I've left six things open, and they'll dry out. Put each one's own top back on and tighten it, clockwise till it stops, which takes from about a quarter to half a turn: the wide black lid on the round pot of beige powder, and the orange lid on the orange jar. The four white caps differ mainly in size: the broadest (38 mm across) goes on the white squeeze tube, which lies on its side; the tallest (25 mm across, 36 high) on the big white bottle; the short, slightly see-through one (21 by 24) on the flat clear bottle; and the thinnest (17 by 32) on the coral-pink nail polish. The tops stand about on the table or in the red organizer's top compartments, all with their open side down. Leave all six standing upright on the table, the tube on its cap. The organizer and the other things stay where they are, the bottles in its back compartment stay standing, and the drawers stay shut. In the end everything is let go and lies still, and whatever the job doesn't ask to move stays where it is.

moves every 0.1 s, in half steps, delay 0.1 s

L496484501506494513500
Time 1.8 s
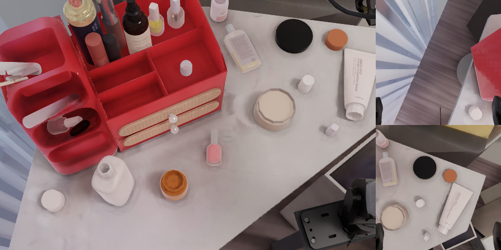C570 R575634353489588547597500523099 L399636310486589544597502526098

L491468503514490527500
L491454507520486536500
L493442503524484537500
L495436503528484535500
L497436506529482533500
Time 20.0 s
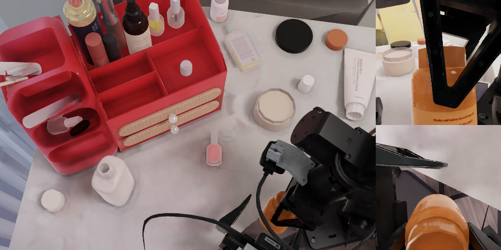C570 R538687283453585475546548575051 L538690282553504585585501447098

R487478494498498510490
R487478494498498510490
R487478496498500510490
R487478496498500510490
R487478496498500510490
R487478496498500510490
R487478496498500510490
R487478496498498510490
R489480496501498508490
R490482496501498506490
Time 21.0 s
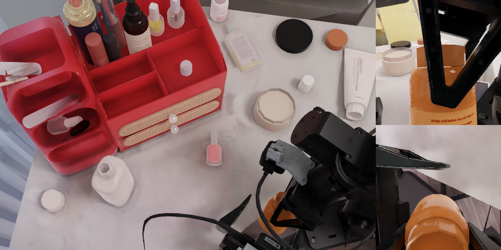C570 R538686282452584474546549574051 L538690282553504585585501447098

R492484499501498506490
R492484501501500506490
R493484503501500506490
R493484503503500507490
R494484501503498507490
R494484501503498507490
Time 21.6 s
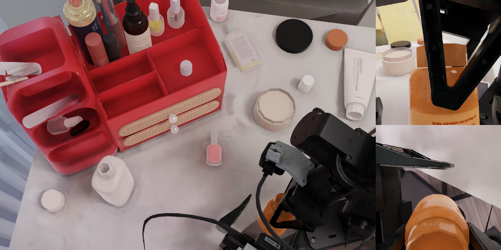C570 R537686282452584474546550574051 L538690282553504585585501447098

R493486503
R493486503
R493486503
R493486503
R493486503
R494488501
R496490501
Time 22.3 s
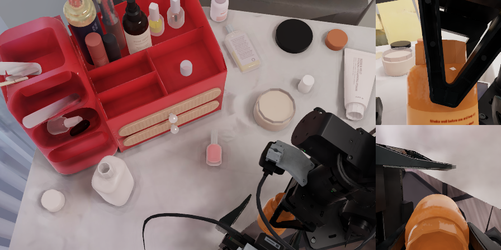C570 R537686282451583474545550574051 L538690282553504585585501447098

R496490501
R496490501
R496490501
R496490501
R496490501
R496490501
R496490501
R495490503
R496492501
R498496500
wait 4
L502492498
L504486499
L504486499
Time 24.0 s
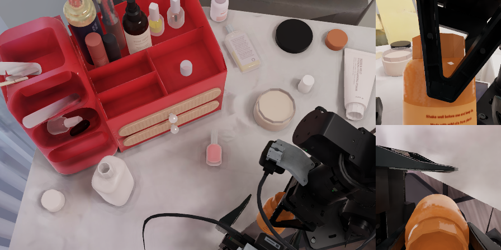C570 R537685282450583474544550574051 L538690282553504585585501447098

L504482499
L504480499
L504480499
L504480499
L504480499
L504480499
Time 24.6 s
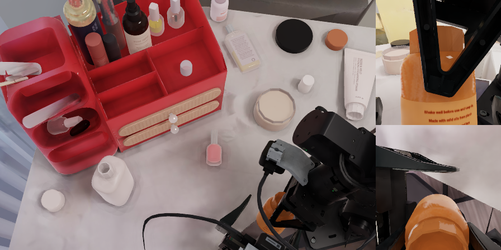C570 R537684282450583474544550575051 L538691282553505585585503447098

L504480499
L502484498
L500492498
hold
hold
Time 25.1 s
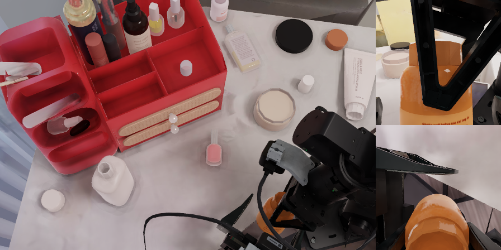C570 R537684282450583474544550575051 L538689282553504585585501447098

hold
hold
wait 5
L500500500500502500460
L500500500500500502460
L500500500500500502460
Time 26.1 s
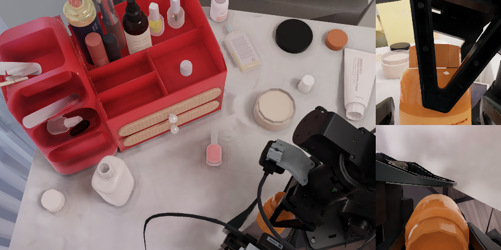C570 R537684282450583474544550575051 L538688282553504585585501447059

L498502500500500500460
L500502500500500500460
L500502500500500500460
L500502500500500500460
R500500500500500498526
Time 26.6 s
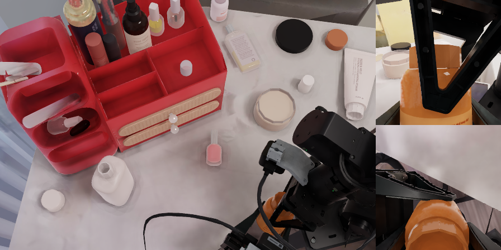C570 R537684282450583474544550575051 L538688282553504585585502447051

R500500500500500498526
R500500502500502498522
R504506499
R504508499
R504508499
R509480510496500497500
R511452520496500499500
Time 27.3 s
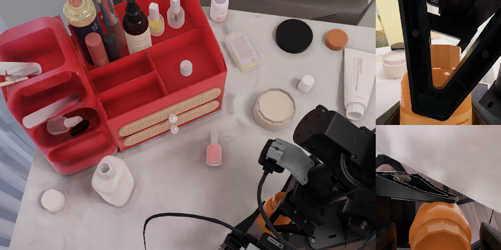C570 R536682282449582474543550575075 L538688282553504585585502447051

R509456518
R509462530500492500500
R515466541501494492500
R513480565509492485500
R515498576513490482500
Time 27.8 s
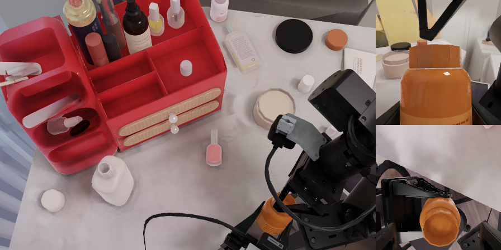C570 R537671291449583476546550573075 L538688282553504585585502447051

R523516579513490474500
R531526580513490470500
R537528581511490469500
R541530582509490469500
R535524557506490475500
